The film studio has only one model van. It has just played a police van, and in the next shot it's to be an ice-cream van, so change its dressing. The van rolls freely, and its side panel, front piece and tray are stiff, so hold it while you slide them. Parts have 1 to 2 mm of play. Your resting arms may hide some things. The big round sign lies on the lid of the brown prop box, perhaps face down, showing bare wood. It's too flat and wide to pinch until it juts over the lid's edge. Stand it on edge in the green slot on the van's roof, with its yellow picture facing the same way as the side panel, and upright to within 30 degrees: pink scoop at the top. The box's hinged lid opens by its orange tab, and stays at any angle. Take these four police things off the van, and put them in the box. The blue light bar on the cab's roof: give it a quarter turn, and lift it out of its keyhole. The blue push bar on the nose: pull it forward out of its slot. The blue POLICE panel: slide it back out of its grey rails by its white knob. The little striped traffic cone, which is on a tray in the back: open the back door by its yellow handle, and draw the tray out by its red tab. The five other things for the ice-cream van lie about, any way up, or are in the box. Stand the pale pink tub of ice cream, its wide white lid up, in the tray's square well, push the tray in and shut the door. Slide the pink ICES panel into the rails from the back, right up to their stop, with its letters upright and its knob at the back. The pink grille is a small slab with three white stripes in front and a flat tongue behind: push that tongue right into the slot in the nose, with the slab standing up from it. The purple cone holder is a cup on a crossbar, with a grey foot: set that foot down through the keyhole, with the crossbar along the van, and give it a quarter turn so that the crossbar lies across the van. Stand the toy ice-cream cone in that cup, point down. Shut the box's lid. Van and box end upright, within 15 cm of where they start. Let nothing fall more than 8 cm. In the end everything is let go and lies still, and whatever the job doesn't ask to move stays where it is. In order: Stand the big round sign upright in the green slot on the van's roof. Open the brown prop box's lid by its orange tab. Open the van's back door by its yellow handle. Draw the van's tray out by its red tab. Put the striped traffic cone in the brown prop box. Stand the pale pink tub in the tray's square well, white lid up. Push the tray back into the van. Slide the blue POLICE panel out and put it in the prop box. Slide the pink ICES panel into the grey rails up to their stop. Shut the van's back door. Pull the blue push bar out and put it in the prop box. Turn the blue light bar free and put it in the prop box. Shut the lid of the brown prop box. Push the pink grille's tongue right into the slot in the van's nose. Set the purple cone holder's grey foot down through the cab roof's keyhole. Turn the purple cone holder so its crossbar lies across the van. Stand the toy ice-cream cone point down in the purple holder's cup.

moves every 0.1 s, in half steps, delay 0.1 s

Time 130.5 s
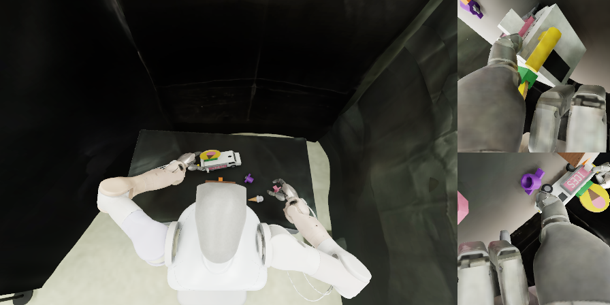C564 R574785330442573536436486424064e613708229 L462785371557582511482500598073e387700299

R565542483503546476500
R546528490503532484500
R524512497502516492500
R504502500
hold
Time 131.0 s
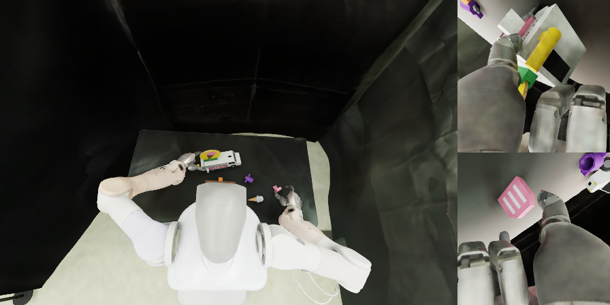C564 R587793327469579553414500449066e615707234 L462785371557582511482500598073e387700299

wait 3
R496514508500504498500
R491530515498506496500
R489528521e484554493
R489528521e477558481
R493520512
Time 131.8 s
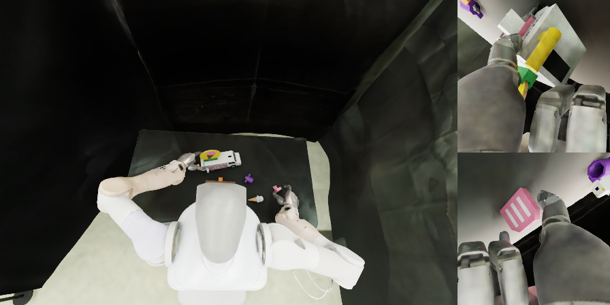C564 R585799330472580553413501451066e614714236 L462785371557582511482500598073e387700299

R496510508
R498506502500502500460
R498500500500502500460
R498500500500500500483
R500500500500498500484
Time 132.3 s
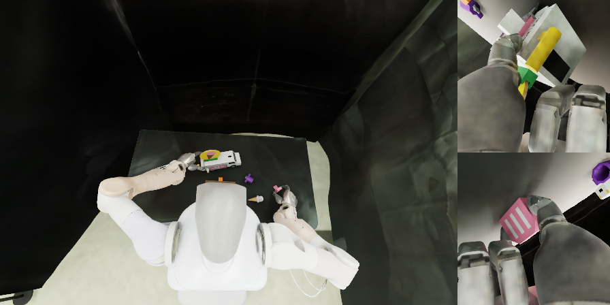C564 R584801331472580553412501452043e612718235 L462785371557582511482500598073e387700299

R500500500500500500484
hold
hold
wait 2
R500482500
R500464500
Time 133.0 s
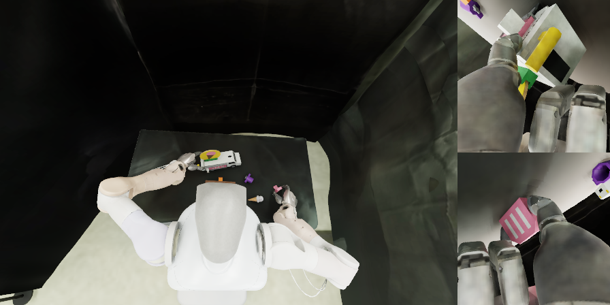C564 R584800331472580553412501452043e612718234 L462785371557582511482500598073e387700299

R502462500
R500464500
R500480498e486508465
R502498496e489512477
Re500500500
